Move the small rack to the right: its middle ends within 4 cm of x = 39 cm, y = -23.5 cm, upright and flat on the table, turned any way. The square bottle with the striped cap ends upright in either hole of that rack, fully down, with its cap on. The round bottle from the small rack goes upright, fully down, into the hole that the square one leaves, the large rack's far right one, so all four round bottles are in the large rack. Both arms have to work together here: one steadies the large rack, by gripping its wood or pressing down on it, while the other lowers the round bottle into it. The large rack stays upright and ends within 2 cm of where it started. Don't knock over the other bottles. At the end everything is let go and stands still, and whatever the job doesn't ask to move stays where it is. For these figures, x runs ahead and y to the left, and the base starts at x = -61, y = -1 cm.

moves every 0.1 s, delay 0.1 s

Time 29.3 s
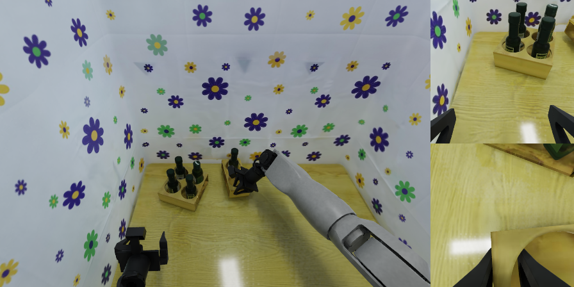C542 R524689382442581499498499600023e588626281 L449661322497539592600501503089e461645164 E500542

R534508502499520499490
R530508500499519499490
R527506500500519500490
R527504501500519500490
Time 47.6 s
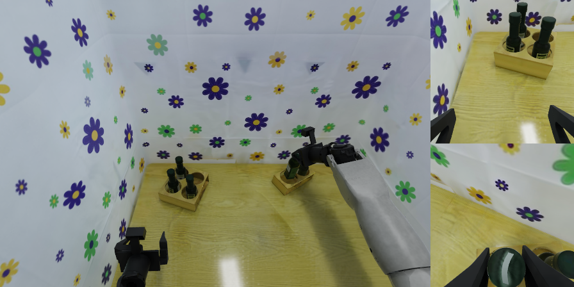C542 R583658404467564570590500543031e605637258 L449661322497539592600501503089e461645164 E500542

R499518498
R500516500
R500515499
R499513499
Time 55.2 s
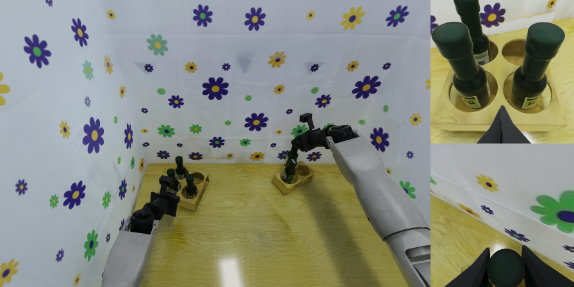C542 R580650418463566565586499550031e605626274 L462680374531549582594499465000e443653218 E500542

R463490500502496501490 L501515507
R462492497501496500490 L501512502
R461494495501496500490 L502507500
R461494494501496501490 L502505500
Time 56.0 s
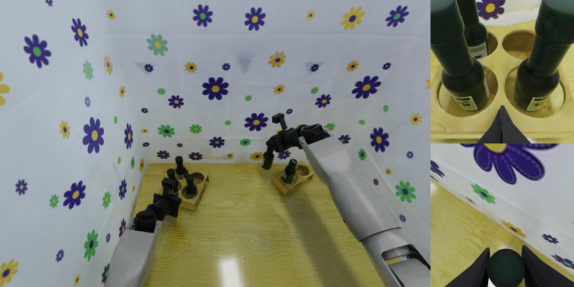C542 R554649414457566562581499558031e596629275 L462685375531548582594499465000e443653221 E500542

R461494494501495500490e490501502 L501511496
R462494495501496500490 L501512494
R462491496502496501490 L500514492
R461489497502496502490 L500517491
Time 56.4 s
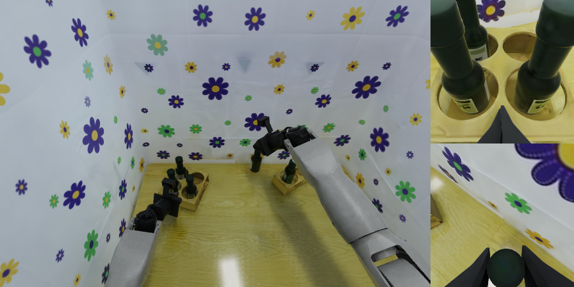C542 R538650410453566559577499563031e591630275 L462685375531546583594499465000e443653221 E500542

R461490496501496501490 L500517491
R461491496501496501490 L500516491497500501500
R460490496502495501490 L500516492496500501500
R461490496502496501490 L500516492496500501500
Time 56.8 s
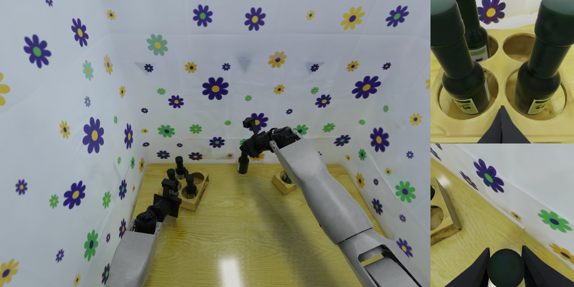C542 R526651408450566556574499567031e586631276 L462685375531545584594500465000e443653220 E500542

R461489496502496501490 L500516492496500501500
R461490496501496501490 L500516492496500501500
R461490496501495501490 L500515492496500500500
R461490497501496501490 L500515492496500500500
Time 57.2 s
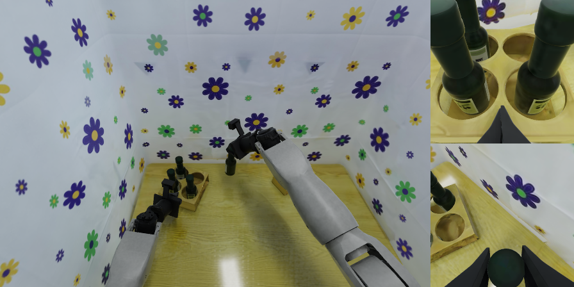C542 R511650405447566553570499571031e580631277 L462685375531545584594500465000e443653220 E500542

R462490497502496501490 L500515492496500501500
R461491496502496501490 L500515492496500501500
R461491496501496501490 L500515492496500500500
R461491496501496501490 L500515492496500500500
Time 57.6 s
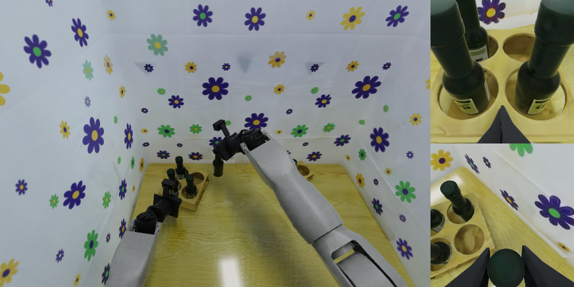C542 R498650403444566551567499574031e573631278 L462685375531545584594500465000e443653220 E500542

R474490499502497501490 L500515492496500501500
R477490499502497501490 L500515492496500501500
R480492500 L500515492496500500500
R480493500501498500490 L500515492496500500500
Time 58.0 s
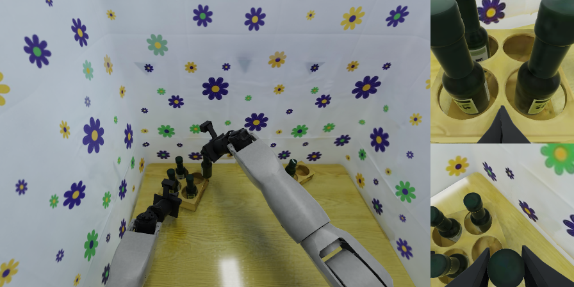C542 R489650401443566549564499576031e568630279 L462685375531545584594500465000e443653220 E500542

R482491499e496495506 L500515492496500501500
R483490499 L500515492496500501500
R489490502501498501490 L500515492496500500500
R492492503 L500515492496500500500
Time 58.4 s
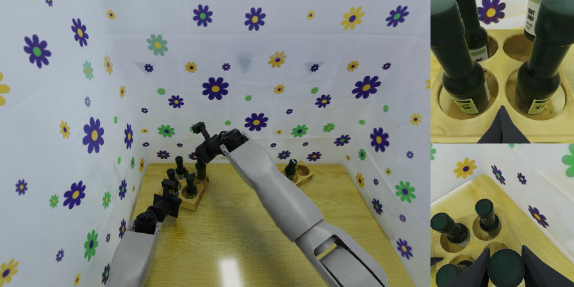C542 R482650400442566547563499578030e566629280 L462685375531545584594500465000e443653220 E500542

R492492502 L500515492496500501500
R489491501 L500515492496500501500
R487492500502499501490 L500515492496500500500
R488492500502498501490 L500515492496500501500
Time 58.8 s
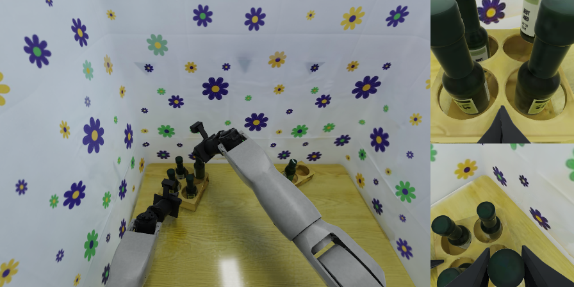C542 R480650399441566547562499579030e565628280 L462685375531545584594500465000e443653220 E500542

R492492501 L500515492496500501500
R495492502 L500515492496500500500
R498492503 L500515492496500500500
R498492503 L500515492496500501500
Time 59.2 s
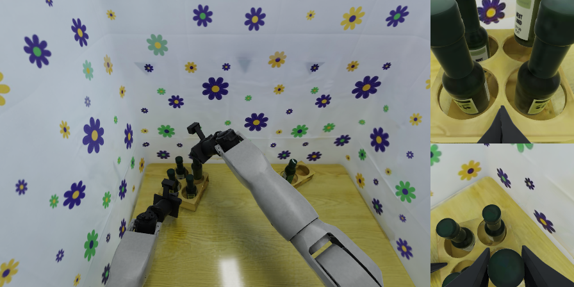C542 R478649399441566547561498579030e564628281 L462685375531545584594500465000e443653220 E500542

R498493502 L500515492496500501500
R498496501 L500515492496500501500
R499498500 L500515492496500501500
L500515492496500500500
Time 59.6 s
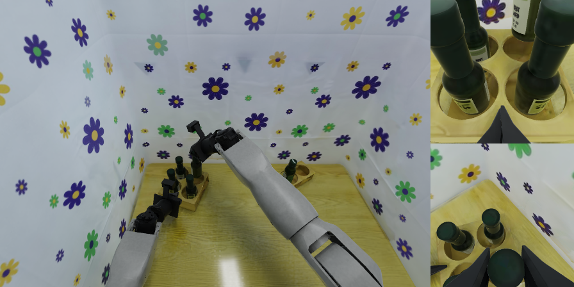C542 R478648400440565547561498579030e564628281 L462685375531545584594500465000e443653220 E500542

L500515492496500500500
L500515492496500501500
L500515492496500501500
R499510499499500501490 L500515492496500500500
R498519499 L500515492496500500500
R498531498 L500515492496500501500
R499535497 L500515492496500501500
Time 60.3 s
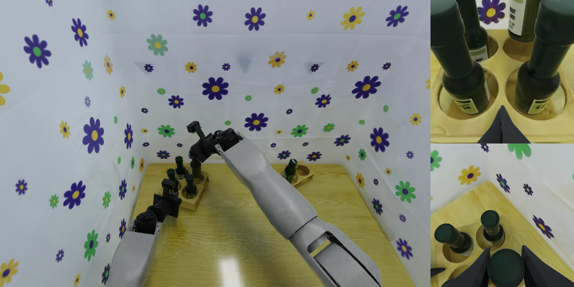C542 R477651401439564548561499579030e563628280 L462685375531545584594500465000e443653220 E500542

R500531496 L500515492496500500500
R500525496 L500515492496500500500
R499521497 L500515492496500501500
R499516499 L500515492496500501500
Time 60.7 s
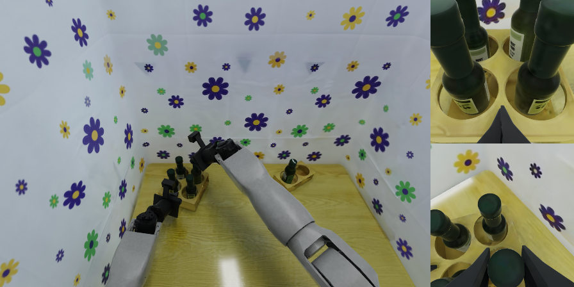C542 R478662400439564547561499579030e562629279 L462685375531545584594500465000e443653220 E500542

R499515499 L500515492496500500500
R500514498 L500515492496500500500
R499511497e505500501 L500515492496500501500
R499510497e505500501 L500515492496500501500
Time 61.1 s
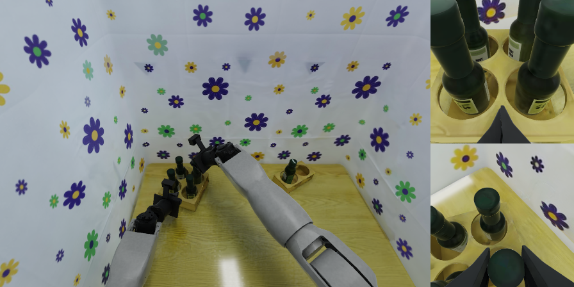C542 R477664400439564547561500579030e562630279 L462685375531545584594500465000e443653220 E500542

R501510499 L500515492496500500500
R505509502 L500515492496500501500
R503509502 L500515492496500501500
R502507501 L500515492496500500500
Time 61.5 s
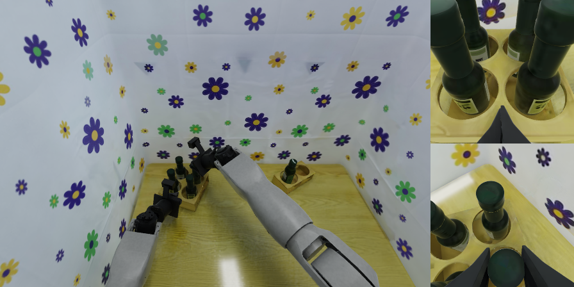C542 R477667399439564547560500580030e562629279 L462685375531545584594500465000e443653220 E500542

R502505500 L500515492496500500500
R502504500 L500515492496500501500
R502505500 L500515492496500501500
R502506499 L500515492496500501500
R502505500 L500515492496500500500
R502504500 L500515492496500500500
R502503499 L500515492496500501500
R501503499 L500515492496500501500
R501503499 L500515492496500501500
R501502500 L500515492496500501500
R501502500 L500515492496500500500
L500515492496500501500
R501502500 L500515492496500501500
L500515492496500501500
R501501500500501500514 L500515492496500500500
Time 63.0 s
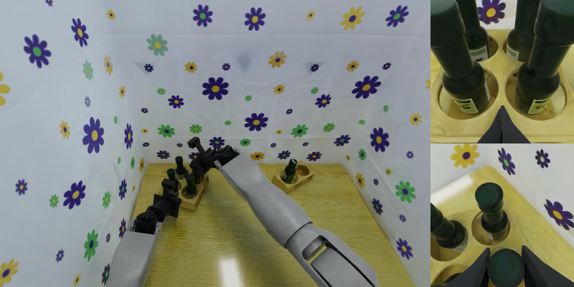C542 R477667399439564547561500580030e562629279 L462685375531545584594500465000e443653220 E500542

R501501500500501500512 L500515492496500500500
R500500500500500500510 L500515492496500501500
R498500498 L500515492496500501500
R499499498 L500515492496500501500
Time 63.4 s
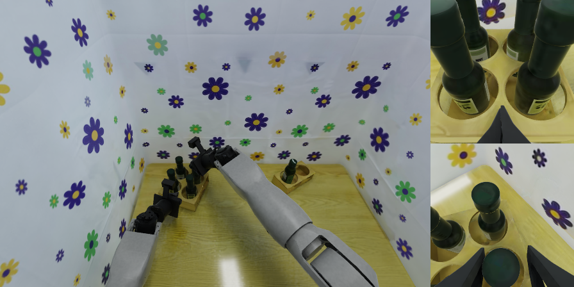C542 R477667400440564547561499579041e562630279 L462685375531545584594500465000e443653220 E500542

L500515492496500500500
R507491493 L500500495496500500500
R516484487 L500485498496500501500
R525476483 L495474483
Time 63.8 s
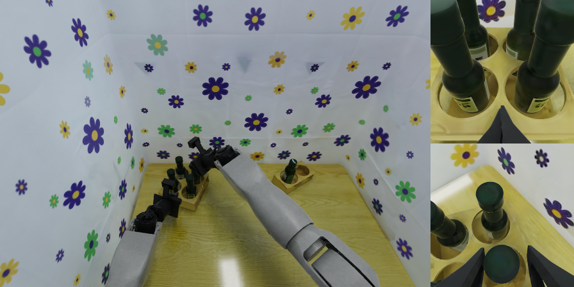C542 R479663396439564547561499580041e567631277 L462684373530550581594498466000e442653217 E500542

R532476482 L489464471
R525483486 L488469470
R514491491 L490482478
R506495494 L496488487
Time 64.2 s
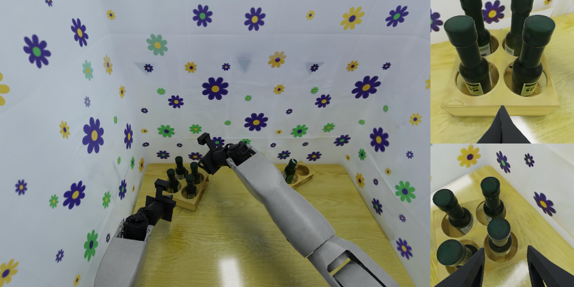C542 R489656393440564548562499579041e575634273 L458676363529551581594500466000e439653210 E500542

R503496494 L499486492
R502495495 L499486494
R503497496 L498489495
R504498497 L497491495
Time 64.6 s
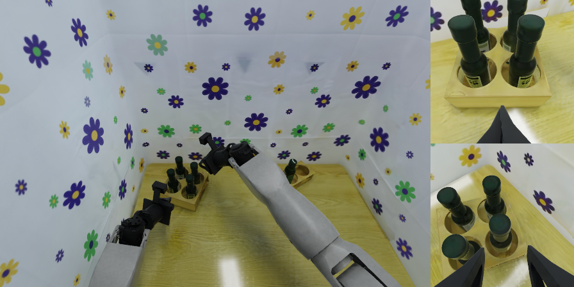C542 R489655391440564548561499579041e576635273 L458673360530550581594500465000e438653207 E500542

R503498497 L498491495
R503497497 L498489496
R503497497e508498501 L498490497
R502498498e508498502 L499492499
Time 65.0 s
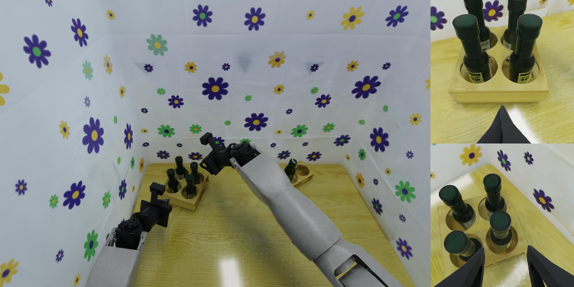C542 R489654390439564547561500579041e577635272 L457672358530551581594500465000e438653205 E500542

R503499501 L500494501
R502498501 L500494502
R500497501 L500494502
R500497501 L500495501
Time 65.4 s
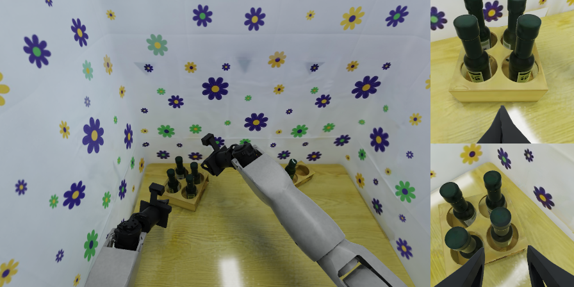C542 R490655390439564547561500579041e579635272 L457671358530550581594499465000e437653205 E500542

R500498501 L500496501
R500498501 L500498501
hold
hold
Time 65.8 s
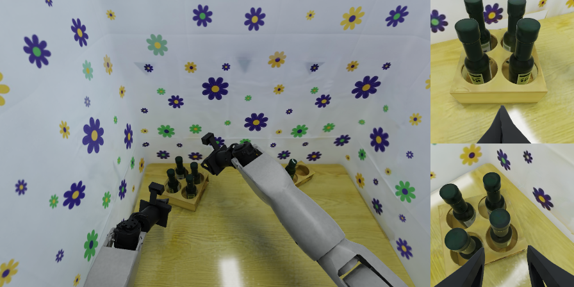C542 R490654390439564547561500579041e579634272 L457670358530550581594499465000e437653205 E500542

hold
hold
hold
hold
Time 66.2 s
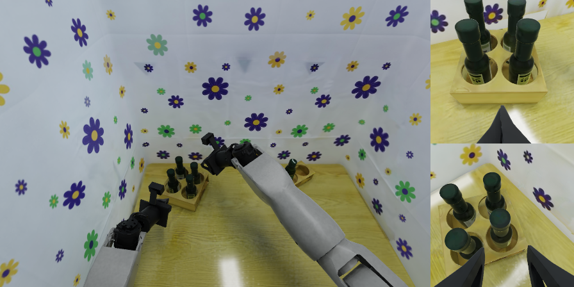C542 R490654390439564547561500579041e579634272 L457670358530550581594500465000e437653205 E500542

hold
hold
hold
hold
